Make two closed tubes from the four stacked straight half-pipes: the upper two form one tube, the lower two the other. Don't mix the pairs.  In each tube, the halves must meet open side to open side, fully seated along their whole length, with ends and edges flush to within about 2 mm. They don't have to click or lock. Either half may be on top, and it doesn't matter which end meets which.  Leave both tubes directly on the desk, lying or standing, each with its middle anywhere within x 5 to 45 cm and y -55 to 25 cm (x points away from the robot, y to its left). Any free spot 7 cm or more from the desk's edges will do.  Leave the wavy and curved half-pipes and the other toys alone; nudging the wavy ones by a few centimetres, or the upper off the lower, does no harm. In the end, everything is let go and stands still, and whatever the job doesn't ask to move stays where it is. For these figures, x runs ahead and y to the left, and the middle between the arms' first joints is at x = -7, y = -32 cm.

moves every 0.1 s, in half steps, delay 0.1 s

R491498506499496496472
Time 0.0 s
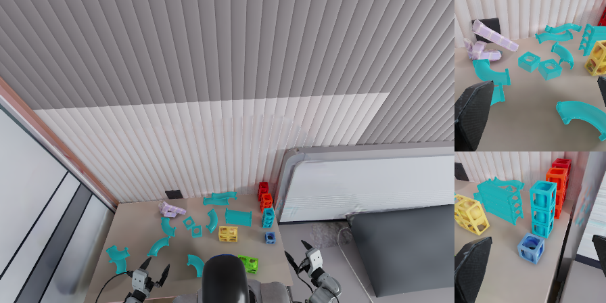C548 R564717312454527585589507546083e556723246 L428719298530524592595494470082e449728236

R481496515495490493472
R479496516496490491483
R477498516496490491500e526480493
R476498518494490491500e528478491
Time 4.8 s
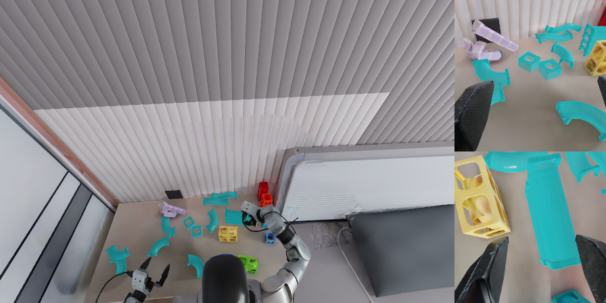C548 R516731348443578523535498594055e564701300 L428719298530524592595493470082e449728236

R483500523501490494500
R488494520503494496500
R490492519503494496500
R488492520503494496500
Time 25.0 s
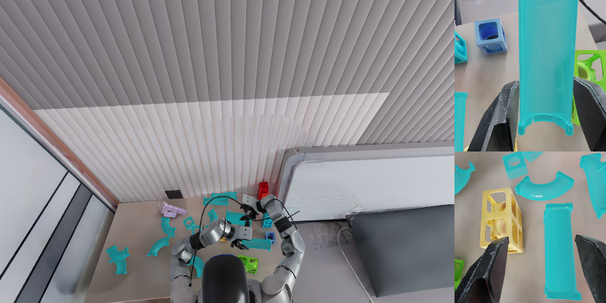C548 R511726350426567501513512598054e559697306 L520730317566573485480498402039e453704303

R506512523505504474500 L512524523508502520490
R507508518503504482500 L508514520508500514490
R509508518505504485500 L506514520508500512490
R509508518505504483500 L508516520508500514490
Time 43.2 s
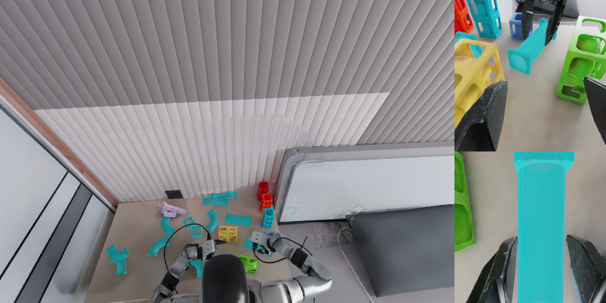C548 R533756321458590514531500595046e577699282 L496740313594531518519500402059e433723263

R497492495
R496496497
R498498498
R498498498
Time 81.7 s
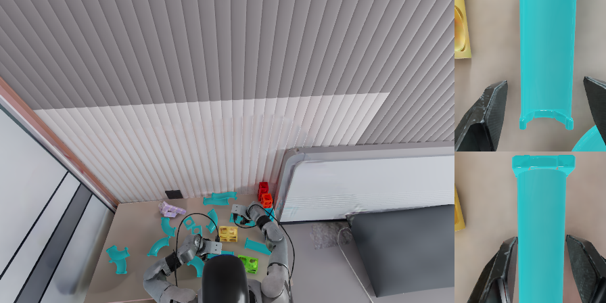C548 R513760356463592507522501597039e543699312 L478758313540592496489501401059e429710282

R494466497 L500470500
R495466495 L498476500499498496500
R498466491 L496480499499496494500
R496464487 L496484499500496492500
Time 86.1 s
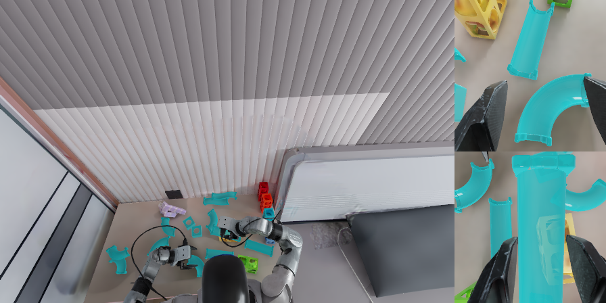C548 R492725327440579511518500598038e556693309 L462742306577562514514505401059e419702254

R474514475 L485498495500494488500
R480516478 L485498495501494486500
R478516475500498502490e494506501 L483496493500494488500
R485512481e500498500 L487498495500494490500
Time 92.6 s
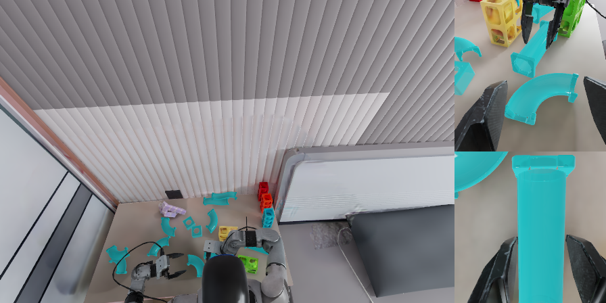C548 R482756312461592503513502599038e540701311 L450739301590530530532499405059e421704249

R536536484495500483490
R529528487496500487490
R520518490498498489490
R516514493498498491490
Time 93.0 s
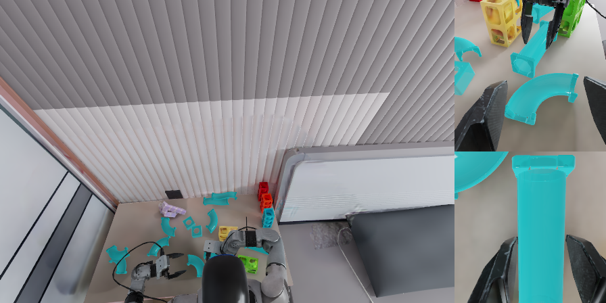C548 R482756312460592503513502599038e540701311 L450739301590530530532499405059e421704249

R511506496499498496490
R504498499500498498490
R504498501502498498490
hold
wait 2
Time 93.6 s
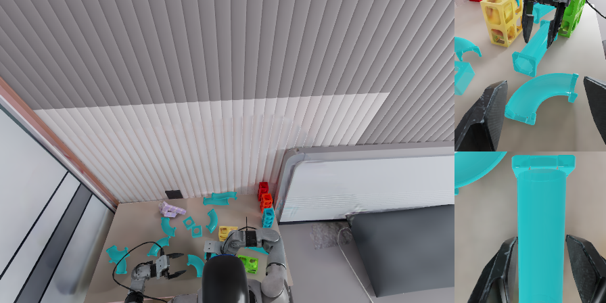C548 R483756312462592503512502599038e540701311 L450739301590530530532499405059e421704249

hold
R502500502500500498520
R502500502500500498520
R502500502500500498517
R498500500
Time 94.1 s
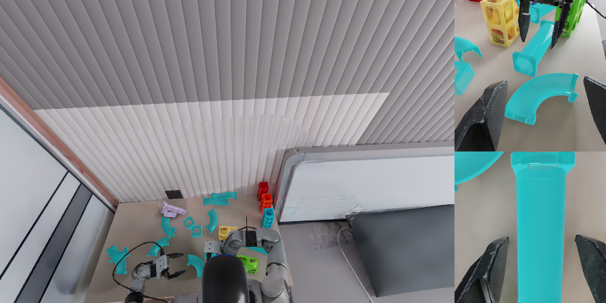C548 R484756312463593503512501599055e540701311 L450739301590530530532499405059e421704249

hold
hold
hold
R498490500500500502500
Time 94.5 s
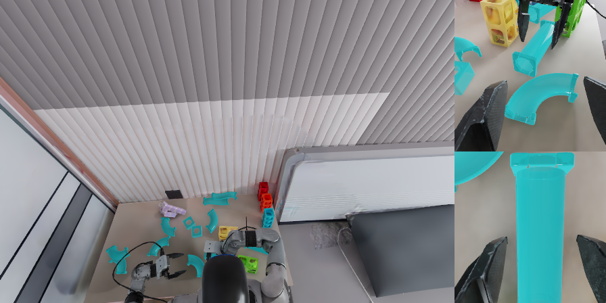C548 R484756312463593503512501599056e540701312 L450739301590530530532499405059e421704249

R498478500501500504500
R498468498500500508500
R500466498500500510500
R500464498500500510500
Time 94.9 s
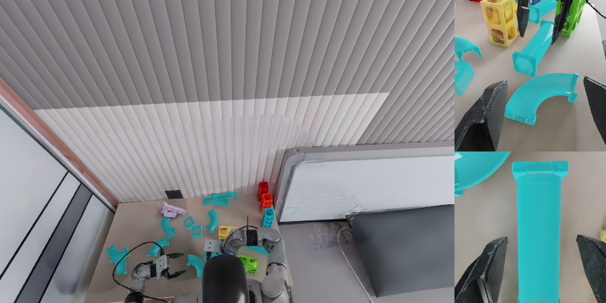C548 R483753312460592504512501599056e541700312 L450739301590530530532499405059e421704249

R498464498500498510500
R496470497500498508500
R499470496500498508500
R501468496500500510500
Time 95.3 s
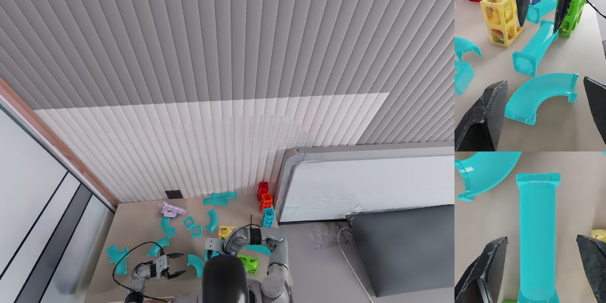C548 R483747312455589504512502599056e544698312 L450739301590530530532499405059e421704249

R502464498502500513500
R500464498502500513500
R498464498501500515500
R500464498501500515500
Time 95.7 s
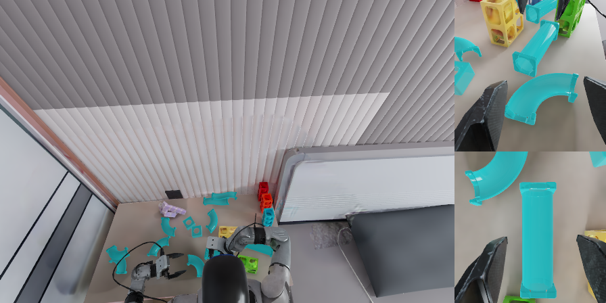C548 R484742312450586505512502599056e547696312 L450739301590530530532499405059e421704249

R500474500500500510500
R501476496500500510500e511508494
R501474496500500510500e514508492
R502470498502500513500
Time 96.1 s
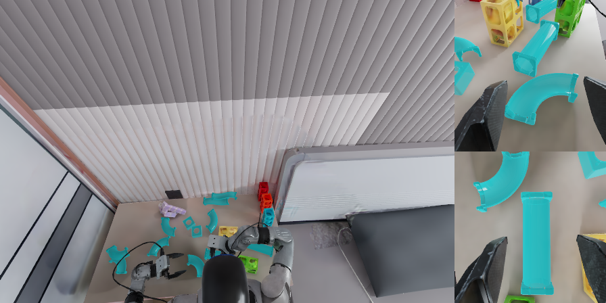C548 R484737312444583505512502599056e549695311 L450739301590530530532499405059e421704249

R502480500501500506500
R502492498
hold
hold
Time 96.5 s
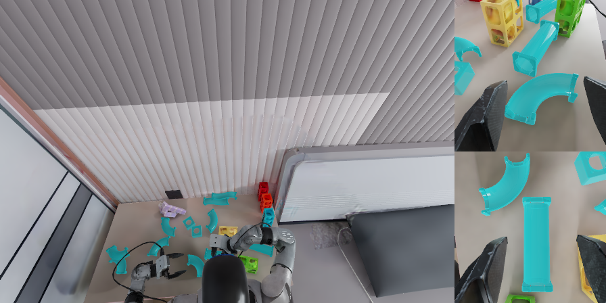C548 R484734312441581506512502599056e551695310 L450739301590530530532499405059e421704249

hold
hold
hold
hold
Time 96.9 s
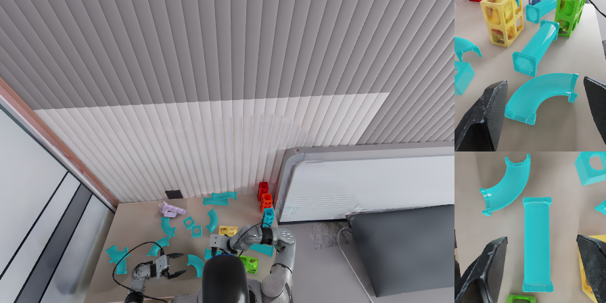C548 R484734312441581505512502599056e551695310 L450739301590530530532499405059e421704249

hold
hold
hold
hold
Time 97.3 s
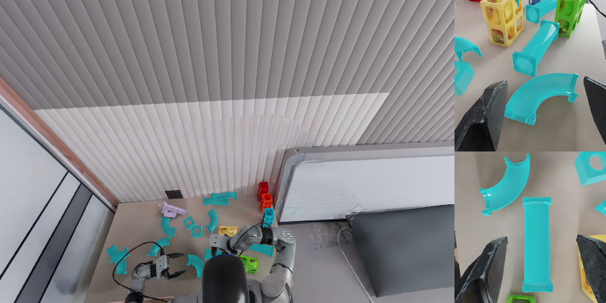C548 R484734312441581506512502599056e551695310 L450739301590530530532499405059e421704249

hold
hold
hold
hold
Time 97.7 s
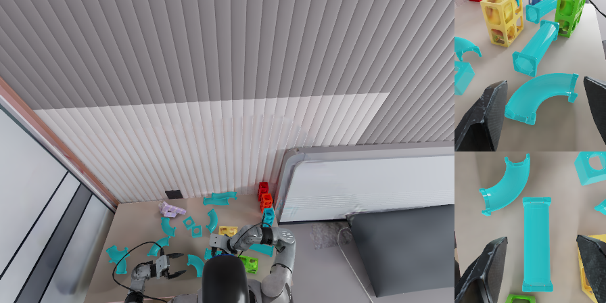C548 R484734312441581506512502599056e551695310 L450739301590530530532499405059e421704249

done
